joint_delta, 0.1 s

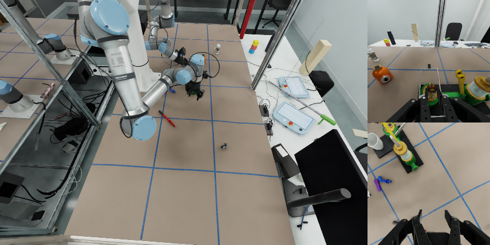R joints 46 -74 115 -98 120 -7, 443 -323 171, 0 0 -100, 86 -51 0, 66. L joints -8 -121 -104 -96 -42 -85, 413 88 118, 80 2 -60, 3 -100 0, 27. Camera 402 -1118 1009, -2 56 -83, 100 6 1

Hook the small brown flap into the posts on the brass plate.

R500500500500500500499 L500501502500500501473
